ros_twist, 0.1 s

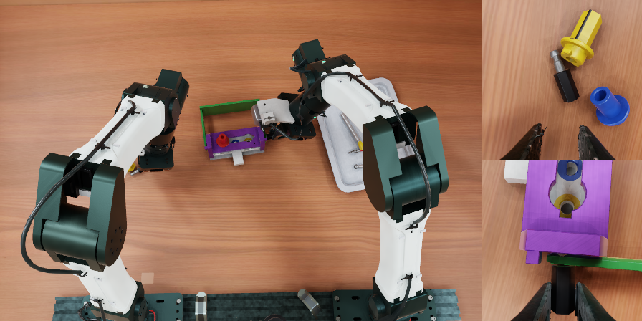R 377 -52 33, -12 49 -87, 98 20 -2, 14. L 311 223 57, -5 30 -95, 99 15 -1, 22. Camera 17 19 892, 33 1 -95, -2 -100 -2

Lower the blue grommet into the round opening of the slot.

right_twist: {linear: {x: 0.000, y: 0.000, z: 0.000}, angular: {x: 0.00, y: 0.00, z: 0.00}}
right_gripper: {position: 0.000}
left_twist: {linear: {x: 0.000, y: 0.000, z: 0.000}, angular: {x: -0.01, y: 0.00, z: -0.03}}
left_gripper: {position: 0.024}
